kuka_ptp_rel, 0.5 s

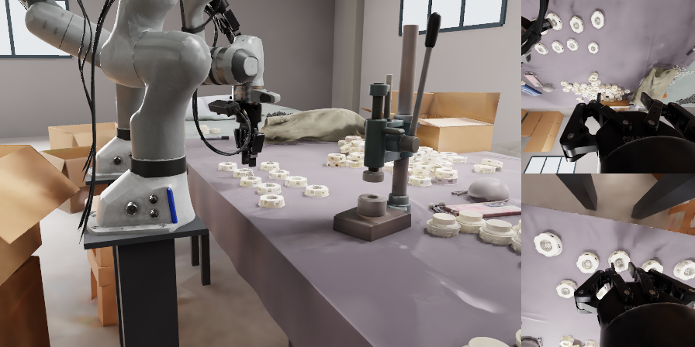R joints 37 -1 4 -159 0 158 33, 285 3 71, 0 0 -100, -17 99 0, 36. L joints 2 -64 8 -160 4 126 8, 352 307 417, 51 0 -86, 1 100 0, 88. Camera -124 -1201 335, 34 91 -23, 94 -35 0

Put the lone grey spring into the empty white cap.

R: PTP_REL {A1 -0.05, A2 5.11, A3 -0.36, A4 1.94, A5 -1.07, A6 3.12, A7 0.57}
